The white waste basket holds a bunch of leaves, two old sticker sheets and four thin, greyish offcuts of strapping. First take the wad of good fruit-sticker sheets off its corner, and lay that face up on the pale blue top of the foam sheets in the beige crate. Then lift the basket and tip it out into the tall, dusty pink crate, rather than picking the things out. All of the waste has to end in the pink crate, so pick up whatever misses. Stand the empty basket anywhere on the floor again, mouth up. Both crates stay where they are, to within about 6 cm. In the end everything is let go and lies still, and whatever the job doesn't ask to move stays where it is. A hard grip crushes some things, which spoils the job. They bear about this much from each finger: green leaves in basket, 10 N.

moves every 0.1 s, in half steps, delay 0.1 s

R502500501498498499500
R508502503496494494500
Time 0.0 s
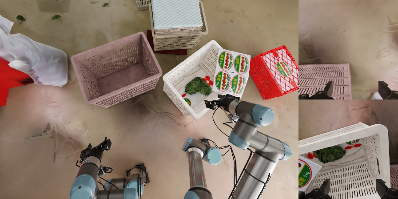C578 R595692296482589542407499462087 L428693233482589542407499463087

R515506505491486489500
R526508511486478480500
R537512517479468474500
R547516522474456466500
R558518528467444459500
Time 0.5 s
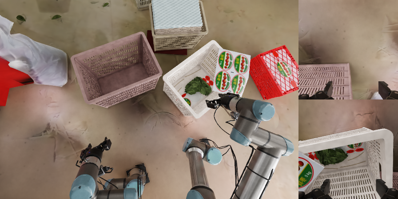C578 R597693297485592535411503455087 L428693233482589542407499463087

R566520535460434455500
R573522541455422453500
R578524551447412450500
R581524561441404449500
R581524572435396449500
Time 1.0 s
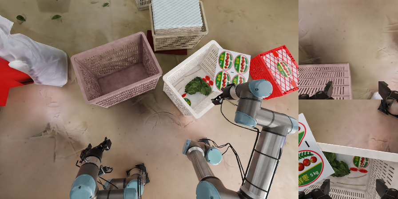C578 R607696302499599512434509425087 L428693233482589542407499463087

R578524583431388449500
R573524596426384452500
R567524609420380454500
R558524623415378457500
R546524634412378460500
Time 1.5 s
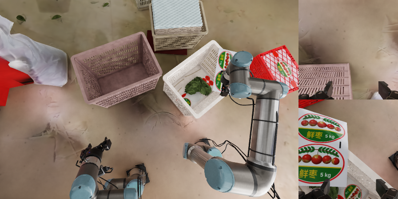C578 R619700315528595483486487402087 L428693233482589542407499463087

R532526642409382463500
R520528648408386465500
R506530652410392467500
R494532650412398468500
R482534646417408472500
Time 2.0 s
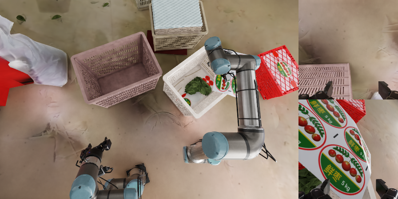C578 R624704336560574470535443426087 L428693233482589542407499463087

R475534637422418474500
R469534624430428476500
R468532607439440480500
R471526587451452483500
R476520564465466486500
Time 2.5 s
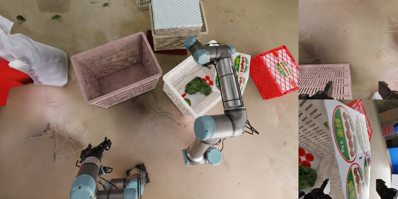C578 R621709355580554475547416472087 L428693233482589542407499463087

R484514541478478490500
R490508524487488496500
R494506513492494497500
R497504508
R499502504
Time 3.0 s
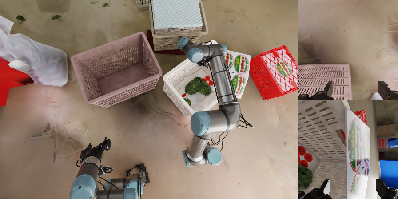C578 R618711361585547478546412488087 L428693233482589542407499463087

hold
hold
hold
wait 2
R511506498500500500468
R521510494500500500468
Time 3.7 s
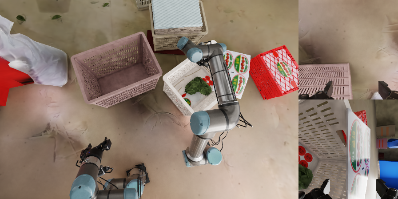C578 R618711362586547478546412489087 L428693233482589542407499463087

R532516494500500500468
R539516490
R543518491502500501483
R541518491
R544518489
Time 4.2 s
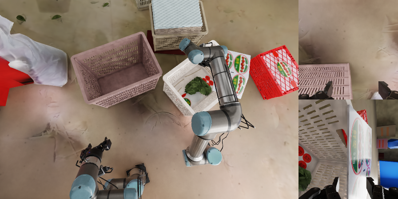C578 R622714361586547478546412490056 L428693233482589542407499463087

R544518489
R544518489
R546518490
R544518489
R544518489
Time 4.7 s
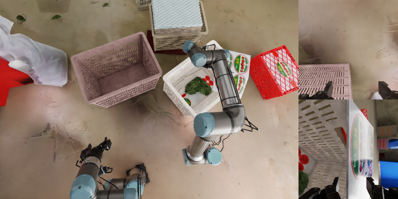C578 R629717360586547479546412489056 L428693233482589542407499463087

R532512492
R523508493500500500460
R514502496500500500460
R508500496500500500460
R505498497
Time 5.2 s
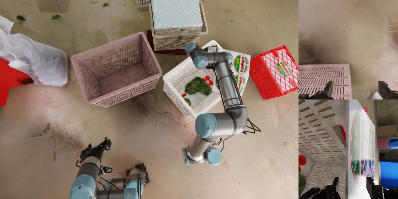C578 R633719359586547479546412489049 L428693233482589542407499463087

R503498497500500500460
R503498499502500501475
R501500498500502500483
R501500498500502500483
R501500498500502500484
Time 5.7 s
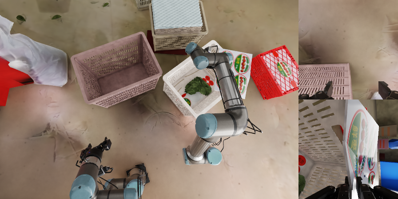C578 R633719359586547479546412489016 L428693233482589542407499463087

hold
hold
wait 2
R497490501
R497478501
R497468501
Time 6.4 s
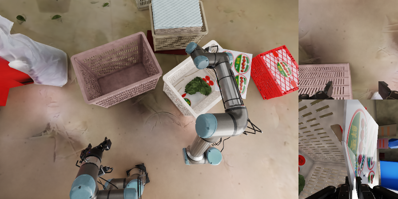C578 R634719359586547478546412489015 L428693233482589542407499463087

R497460501
R497454501
R497452501500500500488
R497450501500500500490
R497456501500500500492
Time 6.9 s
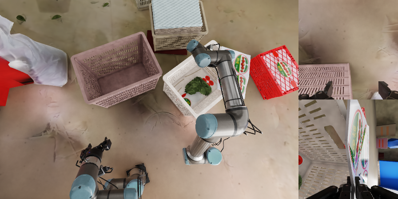C578 R634713359586547478546412489009 L428693233482589542407499463087

R497466501502500501493
R497478501502500501494
R497488501502500501494
R497494501
R497496501
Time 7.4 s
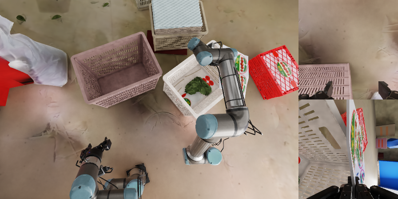C578 R634708359586547478546412489006 L428693233482589542407499463087

hold
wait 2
R499500502
R501496504499496502495
R501490511499492504495
R502480520500488506495
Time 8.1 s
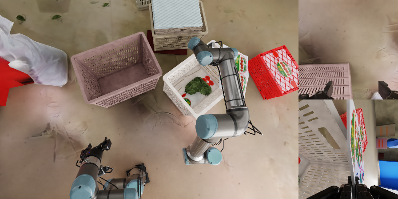C578 R633707359585547479546412489006 L428693233482589542407499463087

R504470527501482509495
R506460534501478509495
R508448539502472511495
R511434544503468509495
R512420546503464509495
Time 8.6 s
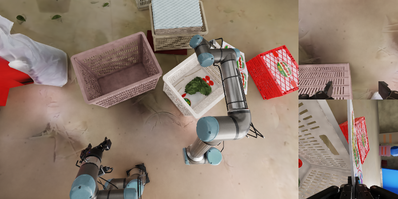C578 R634702363585551487551414493006 L428693233482589542407499463087

R514406547504460508495
R514394545505458504495
R515382543504456499495
R515370537506454496495
R515362530505454491495
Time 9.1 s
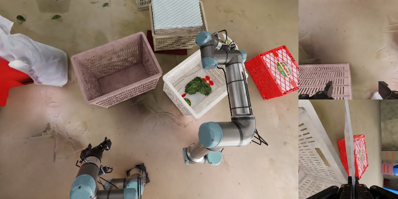C578 R635688371584555506555416502006 L428693233482589542407499463087

R516356522506454487495
R516352514506456483495
R518352504506458481495
R516354495505462479495
R516362489506466477495
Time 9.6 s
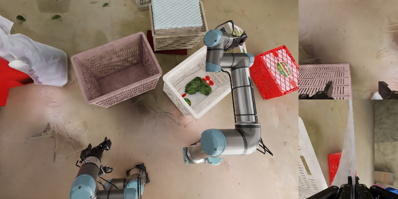C578 R637667374583549528548413512006 L428693233482589542407499463087

R514370484504472476495
R513384479504476476495
R511402479503480478495
R509420480504484482495
R508442484502490488495
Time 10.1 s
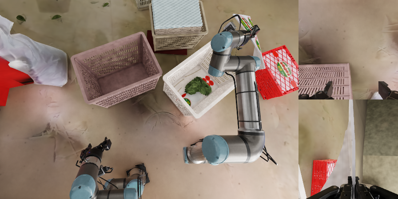C578 R638649372582539541536408516006 L428693233482589542407499463087

R506464489503494492495
R504480493
R504490495
R503496497
R503500497
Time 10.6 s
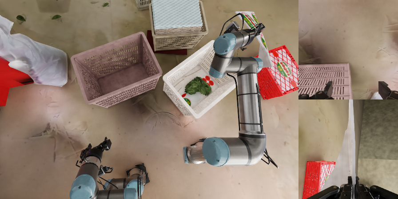C578 R639642371582535545530406516006 L428693233482589542407499463087

R503500497
R503502499
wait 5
R497502508500498500495
R492508525499492502495
R480516554500484506495
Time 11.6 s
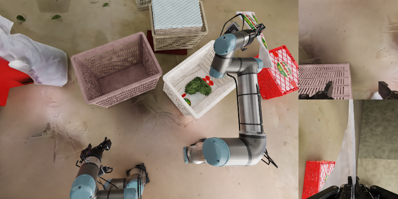C578 R639642370583534545530406516006 L428693233482589542407499463087

R466526590501474511495
R450534624502462513495
R431540656503452516495
R413542684506440515495
R394542703508430513495
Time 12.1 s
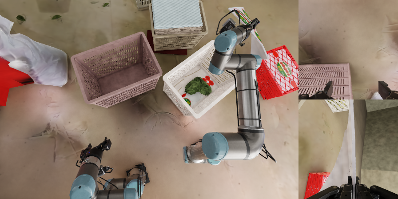C578 R634646384573538557532408520006 L428693233482589542407499463087

R377538716511422512495
R359532718514416509495
R346526712518412504495
R336518700522408499495
R331512682525408494495
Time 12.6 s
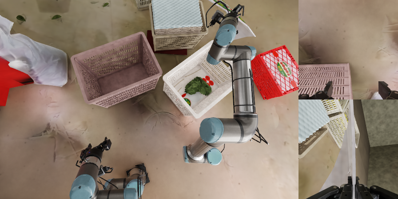C578 R618652413546539580529408527006 L428693233482589542407499463087

R330506660528408491495
R332504635530412487495
R339502608530416485495
R352502583531424483495
R368504561529432482495
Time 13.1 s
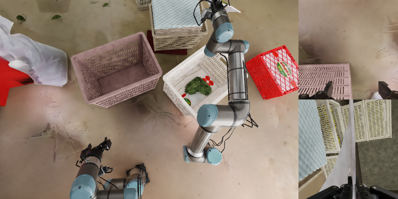C578 R591653440501524597512404524006 L428693233482589542407499463087

R387504542527442484495
R411504527524452485495
R435504516518466489495
R459504509511478493495
R475502504508488496495
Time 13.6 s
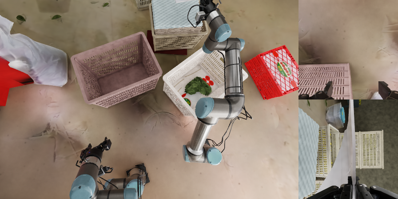C578 R575654446474512596499401512006 L428693233482589542407499463087

R487502502503494497495
R493502502
R496502501
R496502501
hold
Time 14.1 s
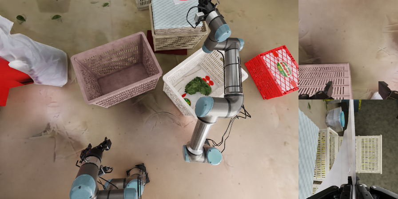C578 R573654446471511595497401510006 L428693233482589542407499463087

hold
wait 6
R495508503
R486518504
R479526506
R475534506
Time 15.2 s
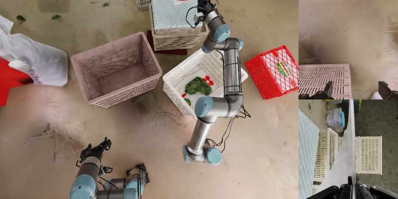C578 R572654447471511595496401510006 L428693233482589542407499463087

R472538507499502502495
R470540509
R470542509500504500495
R472538507
R473536499498504499495
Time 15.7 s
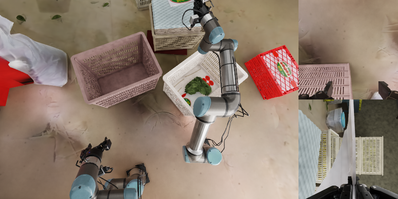C578 R567659448471510595497401510006 L428693233482589542407499463087

R473536491496504499495
R473536485496506499495
R474534478496506499495
R475528475496506499495
R474528472496506499495
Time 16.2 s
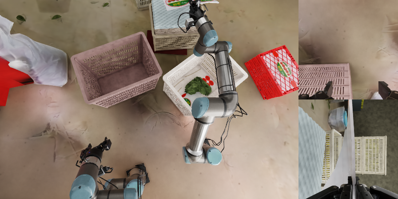C578 R563665447474512596496401511006 L428693233482589542407499463087

R474530472496506501495
R477526475496506501495
R476528477494506500495
R477530480494508498495
R477532482492508497495
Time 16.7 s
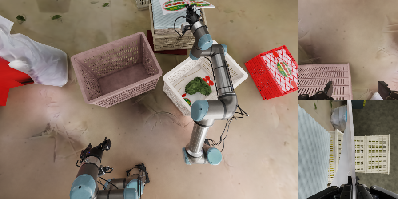C578 R559670443477514596497401514006 L428693233482589542407499463087

R474534483492508497495
R474536483492508497495
R473536485492508499495
R473538485492508499495
R477534486492508499495
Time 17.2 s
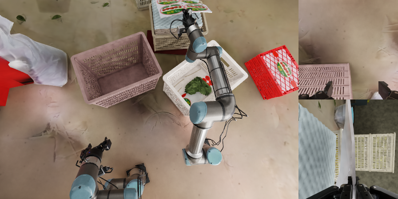C578 R555676441481518596496402518006 L428693233482589542407499463087

R480536491492508499495
R482536496490508499495
R483538501490508499495
R482542502488508498495
R483548507488508498495
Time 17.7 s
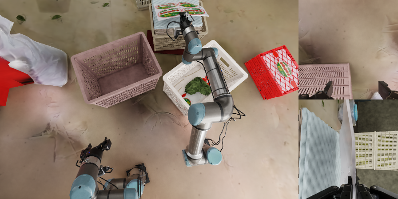C578 R552681440485523596497403522006 L428693233482589542407499463087

R483548507488510498495
R482550509488510498495
R485546508488508498495
R490546509488508498495
R495548509488506498495
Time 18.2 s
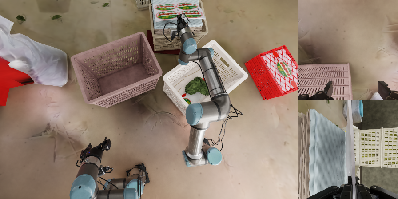C578 R549688441489529595497404528006 L428693233482589542407499463087

R501550511486504497495
R503552509485504499495
R505552510485504499495
R507552511485504499495
R507554511485504499495
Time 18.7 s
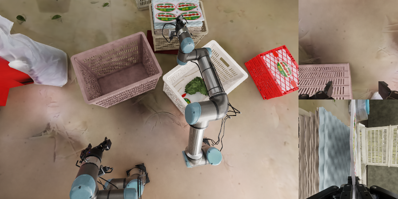C578 R549694442492535593497406535006 L428693233482589542407499463087

R507548511488502498495
R506536508490502499516
R504524506494502500516
R503516503496500499516
R504510501496500499516
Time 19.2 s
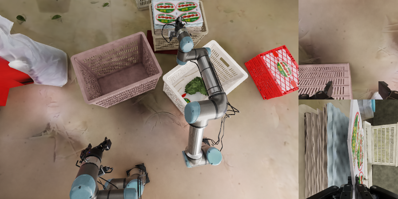C578 R549700443493540591497408540011 L428693233482589542407499463087

R504506501498500499506
R504504501
hold
hold
hold
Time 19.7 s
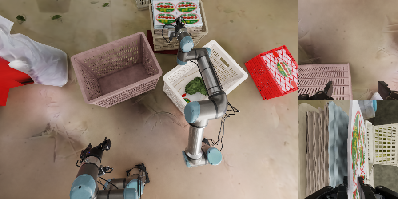C578 R550701443493541591497409541022 L428693233482589542407499463087

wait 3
R499496489
R499490477
R501486466
R501476458
R501474454
R501474452
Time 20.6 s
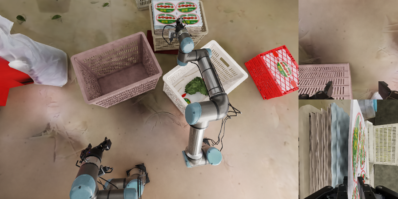C578 R550700440493541591497409541022 L428693233482589542407499463087

R501474452
R503474454
R501476460
R501472465500500500533
R500468468500500500533
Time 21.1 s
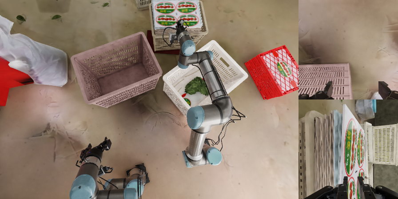C578 R551697434493541591497409541022 L428693233482589542407499463087

R500462468500500500533
R500458468500500500533
R500456468500500500519
R502456469
R502456469
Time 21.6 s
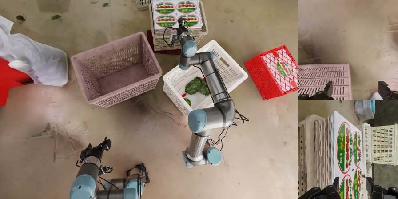C578 R551692430493541591497409541054 L428693233482589542407499463087

R500464475
R500474481
R500484487
R498490493
R499494496
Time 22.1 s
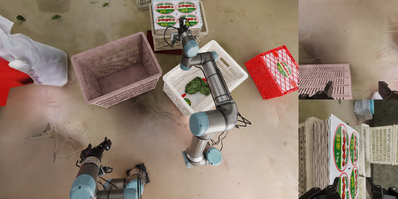C578 R551688427493541591497409541054 L428693233482589542407499463087

R499496496
R499496497
hold
hold
hold
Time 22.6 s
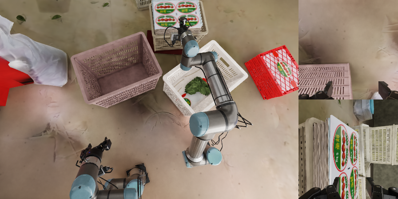C578 R551687426493541591497409541054 L428693233482589542407499463087

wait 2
R504502501
R513508504496500494500
R528514510489500490500
R547524516483498482500
R567532520475496475500
R586542521466494470500
R603552520459492465500
R618558512451490463500
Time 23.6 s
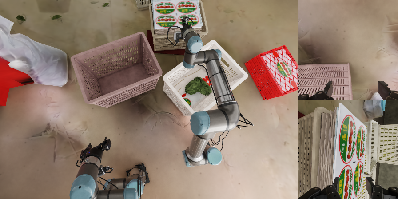C578 R558690428497550586487414550054 L428693233482589542407499463087

R630560504448486461500
R640562490444482460500
R645560477439480462500
R648558461438476464500
R646552448437474468500
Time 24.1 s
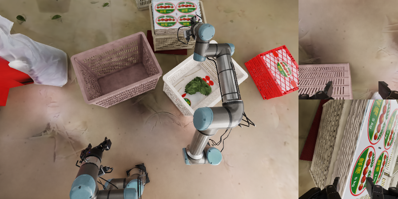C578 R578699428504572569467435569054 L428693233482589542407499463087

R642548436437472473500
R633540425438472477500
R624534419441472482500
R610526417445474488500
R597520419452476492500
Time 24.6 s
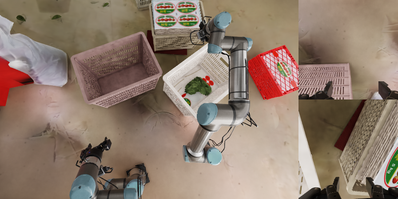C578 R597705420507588546451463579054 L428693233482589542407499463087

R580516426458480494500
R563512437467484497500
R546508452475488498500
R529506470485492499500
R518504483492494499500
